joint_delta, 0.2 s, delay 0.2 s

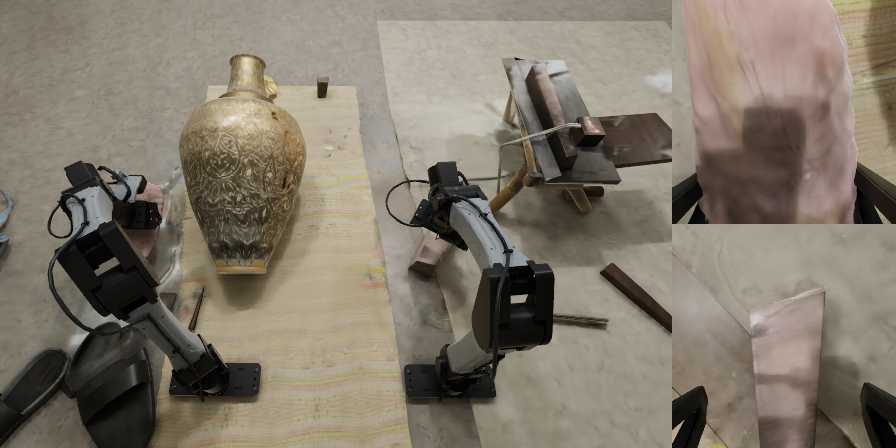R joints 5 91 67 -51 12 35, 337 -270 113, 28 -18 -94, -52 -85 1, 97. L joints 36 110 86 -48 14 35, 371 492 102, 39 -1 -92, -1 -100 0, 78. Camera -139 -10 950, 51 1 -86, 1 -100 0

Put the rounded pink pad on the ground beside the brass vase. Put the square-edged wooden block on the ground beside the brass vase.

R500500500500500500501 L435588539582444343481
